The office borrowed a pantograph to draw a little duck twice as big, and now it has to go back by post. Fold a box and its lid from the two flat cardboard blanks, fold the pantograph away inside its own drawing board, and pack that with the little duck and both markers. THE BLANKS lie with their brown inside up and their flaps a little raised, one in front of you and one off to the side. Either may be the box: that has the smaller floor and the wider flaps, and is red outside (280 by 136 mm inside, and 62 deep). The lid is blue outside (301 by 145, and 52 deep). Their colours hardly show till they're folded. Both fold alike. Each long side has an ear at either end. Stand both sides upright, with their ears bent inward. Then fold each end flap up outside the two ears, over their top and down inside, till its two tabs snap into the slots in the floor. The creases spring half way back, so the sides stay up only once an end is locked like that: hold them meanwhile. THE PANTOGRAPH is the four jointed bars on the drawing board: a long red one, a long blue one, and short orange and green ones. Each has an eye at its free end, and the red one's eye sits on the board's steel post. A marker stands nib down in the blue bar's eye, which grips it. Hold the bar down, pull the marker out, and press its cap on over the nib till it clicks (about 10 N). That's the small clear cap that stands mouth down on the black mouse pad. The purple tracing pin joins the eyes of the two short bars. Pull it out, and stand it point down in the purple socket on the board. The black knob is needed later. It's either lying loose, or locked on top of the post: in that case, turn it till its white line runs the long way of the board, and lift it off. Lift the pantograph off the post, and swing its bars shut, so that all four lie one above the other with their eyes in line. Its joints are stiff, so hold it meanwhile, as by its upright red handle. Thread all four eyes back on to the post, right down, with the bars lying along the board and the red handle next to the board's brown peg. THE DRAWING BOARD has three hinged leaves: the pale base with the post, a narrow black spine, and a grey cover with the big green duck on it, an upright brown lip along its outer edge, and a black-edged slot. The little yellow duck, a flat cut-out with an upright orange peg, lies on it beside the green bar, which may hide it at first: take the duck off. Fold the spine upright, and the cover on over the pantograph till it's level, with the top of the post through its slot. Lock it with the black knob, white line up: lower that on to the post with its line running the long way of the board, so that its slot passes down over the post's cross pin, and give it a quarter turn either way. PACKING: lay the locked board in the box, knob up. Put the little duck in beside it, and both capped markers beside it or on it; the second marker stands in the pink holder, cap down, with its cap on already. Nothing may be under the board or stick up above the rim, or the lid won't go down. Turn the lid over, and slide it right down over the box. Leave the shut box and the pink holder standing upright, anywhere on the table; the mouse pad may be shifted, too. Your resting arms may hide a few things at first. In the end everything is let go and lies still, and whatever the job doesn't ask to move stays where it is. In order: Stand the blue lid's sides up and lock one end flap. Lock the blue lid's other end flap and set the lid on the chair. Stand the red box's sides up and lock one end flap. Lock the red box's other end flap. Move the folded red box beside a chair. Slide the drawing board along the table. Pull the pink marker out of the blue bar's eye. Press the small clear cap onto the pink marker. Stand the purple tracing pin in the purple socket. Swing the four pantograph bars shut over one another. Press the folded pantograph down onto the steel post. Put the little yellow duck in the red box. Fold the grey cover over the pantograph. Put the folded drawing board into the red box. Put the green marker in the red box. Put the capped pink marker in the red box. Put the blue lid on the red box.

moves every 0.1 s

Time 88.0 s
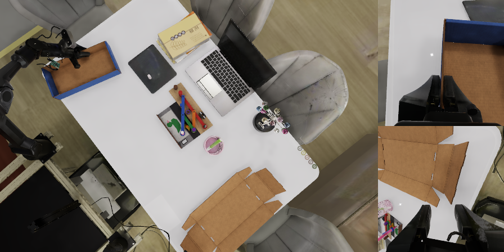C585 R498733140536588530445546430035 L385755363561575526542497409002

R518526474507519497500 L464514542504483505499
R514524482506515498500 L471512533504487505499
R510520486505512498500 L474511528504489505499
R508517489504510498500 L476510526504489504499
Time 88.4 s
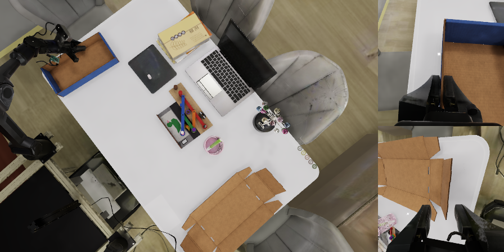C585 R501738134543586527438550439035 L378757371556575535555497417002

R506514492504508499500 L476511526505490504499
R505511496504506500500 L476511526505491505499
R504508499504504501500 L479510523505495505499
R503507500504503501500 L482507519504497505499
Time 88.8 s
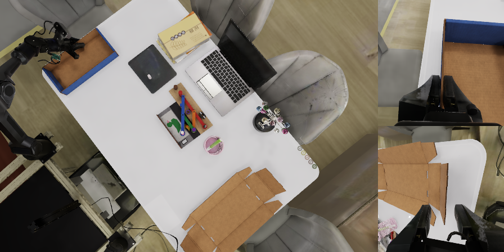C585 R502739133545586526437551441035 L376760376554575540562497421002

R503508500504503501500 L484506514504499505499
R503507500504503501500 L486506511504500505499
R503507500504504501500 L487507509504501506539
R503507500504504501500 L487507509504501506539
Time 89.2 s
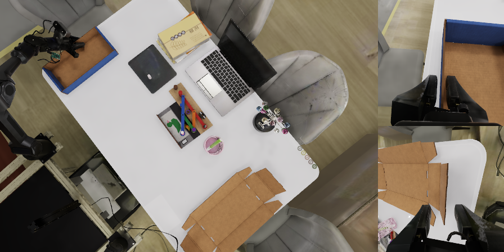C585 R502739133545586526438551440035 L375760377553574540563497422022

R503507500504504501500 L487506508504501506528
R503507500504504501500 L487505508504501506508
R502507501504504501500 L487504509504501506500
R502507501504504501500 L488504508504501506500
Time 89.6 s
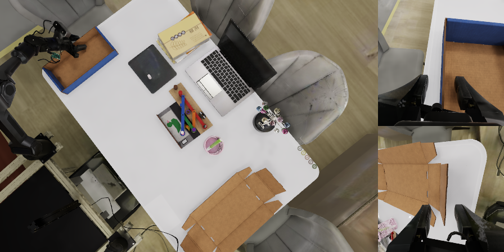C585 R502740133545585526437551441035 L375760377553574540563497422039

R502506501503503501500 L488505508504501506500
R502505500503503501500 L483493503504501506500
R502505500503502501500 L479483499504502506500
R501504501503502501500 L476477496504502506500
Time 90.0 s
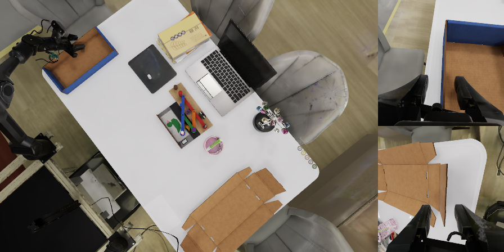C585 R502740133545585526437551442035 L373757376553574540563497423039

R501504501503502501500 L479481497504502506500
R501504501503502501500 L481485498503502506500
R501504500503502501500 L481489498503501506500
R501504500503502501500 L482490499503501506500
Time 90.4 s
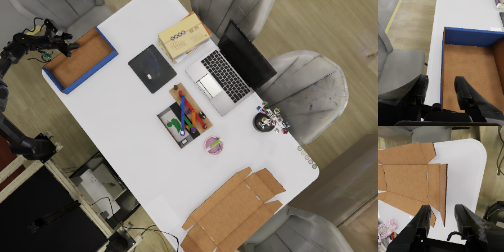C585 R502740132545585526437551442035 L371751374554574540563497422039

R501504501503502501500 L482491500503501506500
R501504501503502501500 L483493501503501506500
R502504501503502501500 L483494502503501506500
R501504501503502501500 L483494502504500506500
